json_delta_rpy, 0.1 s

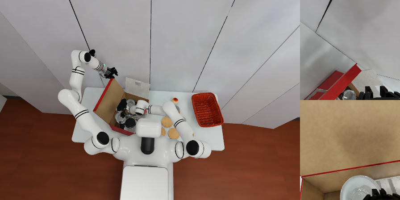R 332 227 96, 22 50 -84, 92 -39 1, 6. L 483 258 391, 31 -30 -90, 52 -75 42, 22. Camera -180 -20 1355, 46 3 -89, 7 -100 1

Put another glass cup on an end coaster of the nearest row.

{"right": {"position": {"x": -0.5, "y": -0.5, "z": 10.2}, "grip": 0.00}}
